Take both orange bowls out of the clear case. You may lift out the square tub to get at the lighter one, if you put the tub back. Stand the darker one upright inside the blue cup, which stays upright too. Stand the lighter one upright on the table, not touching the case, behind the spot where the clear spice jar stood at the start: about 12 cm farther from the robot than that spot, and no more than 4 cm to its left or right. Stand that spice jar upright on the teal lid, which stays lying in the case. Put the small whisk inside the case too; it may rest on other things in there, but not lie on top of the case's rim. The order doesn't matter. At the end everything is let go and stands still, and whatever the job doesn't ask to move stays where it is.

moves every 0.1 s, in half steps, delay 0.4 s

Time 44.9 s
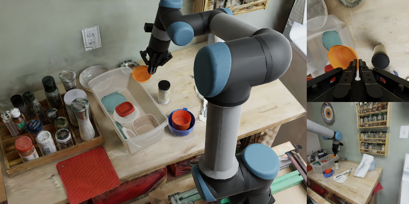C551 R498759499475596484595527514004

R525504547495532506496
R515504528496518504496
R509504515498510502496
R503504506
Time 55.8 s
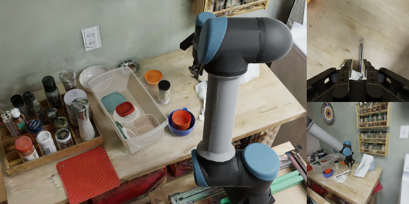C551 R548790520500600500566500575022

R504542500
R502538500
R502530500500500500505
R502524498500500500505
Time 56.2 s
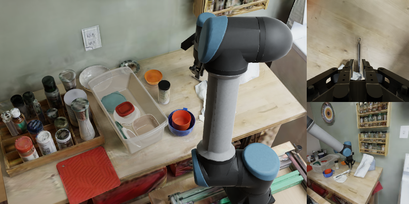C551 R549791521500600501569500573017

R502516498500500500505
R500512498500500500505
R500508498
R500508498
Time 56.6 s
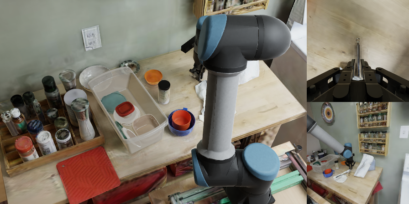C551 R549795521500600500569500572012

R500506498498500500483
R500506500498500500483
R500504500498500500483
hold
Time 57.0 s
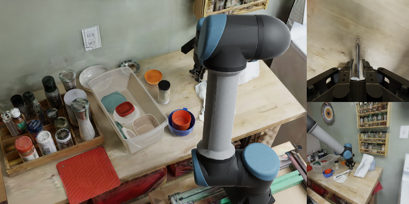C551 R550796521500600501569500572017

hold
R500500500500500498495
R500500500500500498495
hold
